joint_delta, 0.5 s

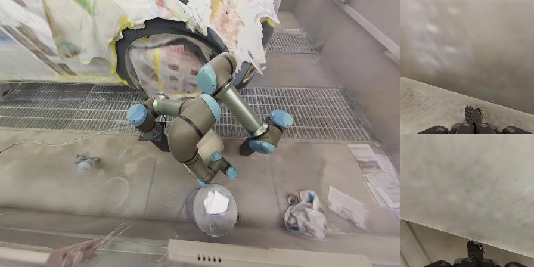R joints 142 -29 100 -135 -71 -10, 116 112 145, -53 -13 -84, -74 55 38, 0. L joints 323 -30 98 -132 -79 175, -137 -91 146, 41 25 -87, -78 59 -20, 0. Camera -352 5 1147, 43 4 -90, 5 -100 -2

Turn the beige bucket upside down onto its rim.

R501499510492501501499 L501497510493500501501
